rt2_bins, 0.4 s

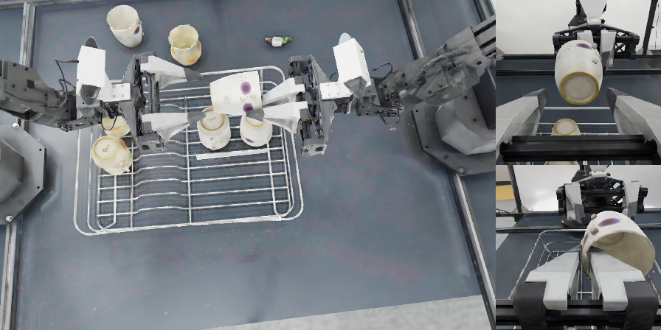R -12 -40 221, 1 100 -1, 100 -1 0, 5. L 20 45 219, 0 -100 0, -100 0 0, 61. Camera -298 -9 794, 33 -2 -94, -11 -99 -2

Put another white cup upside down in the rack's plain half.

0 128 128 128 128 128 128 255 128 111 129 125 128 127 0
